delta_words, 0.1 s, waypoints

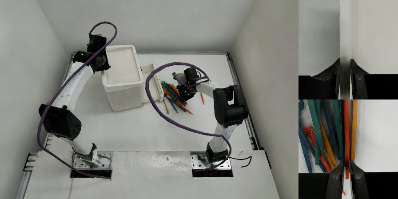R 211 923 535, -22 92 32, 84 1 54, 7. L -239 687 591, -17 70 69, 97 0 24, 15. Camera 950, 0 87 50, 100 0 0

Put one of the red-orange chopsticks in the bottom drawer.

R up 55 away 5 tipaway 2 close 7 L down 6 away 2 tipnear 1 close 15
